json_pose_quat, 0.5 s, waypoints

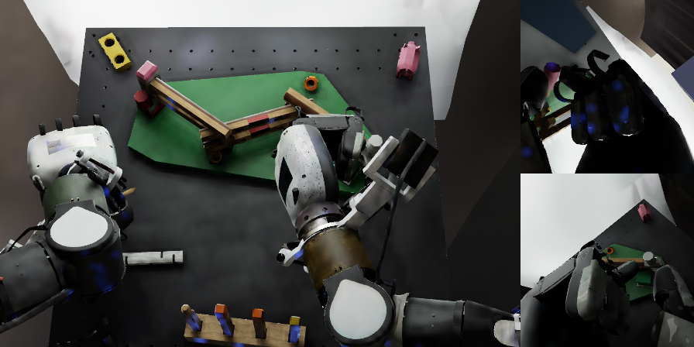R 456 -137 143, 32 -40 -86, -79 -61 -1, 20, tips 41 93 65, 42 48 70, 23 74 2, 36 73 -13, 47 71 -29. L 440 175 73, 11 -32 -94, 86 50 -7, 12, tips 35 -90 74, 32 -50 76, 25 -73 17, 41 -70 5, 56 -67 -8. Camera 153 -24 854, 38 1 -93, -4 -100 -3
{"right": {"position": [0.456, -0.137, 0.143], "rotation": [0.112, 0.866, -0.426, 0.238], "gripper": 0.020, "thumb": [0.041, 0.093, 0.065], "index": [0.042, 0.048, 0.070], "middle": [0.023, 0.074, 0.002], "ring": [0.036, 0.073, -0.013], "little": [0.047, 0.071, -0.029]}, "left": {"position": [0.440, 0.175, 0.073], "rotation": [0.129, 0.488, 0.856, -0.113], "gripper": 0.012, "thumb": [0.035, -0.090, 0.074], "index": [0.032, -0.050, 0.076], "middle": [0.025, -0.073, 0.017], "ring": [0.041, -0.070, 0.005], "little": [0.056, -0.067, -0.008]}}

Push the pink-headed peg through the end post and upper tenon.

{"right": {"position": [0.408, -0.120, 0.155], "rotation": [0.009, 0.847, -0.518, 0.122], "gripper": 0.026, "index": [0.042, 0.049, 0.070]}, "left": {"position": [0.542, 0.167, 0.082], "rotation": [0.145, 0.362, 0.916, -0.094], "gripper": 0.000, "index": [0.032, -0.049, 0.076]}}
